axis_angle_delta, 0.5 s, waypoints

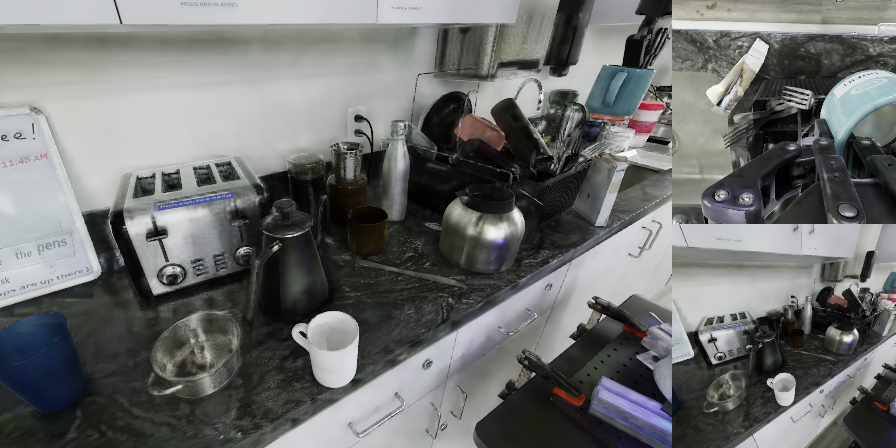R 337 -230 342, 5 1 -100, -2 100 1, 10. Camera 45 633 434, 75 -44 -49, -52 -85 -3

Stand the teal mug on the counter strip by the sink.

position: 0.7 -11.8 -1.7; rotation: -0.75 0.57 -0.34 4.7; gripper: 0.0
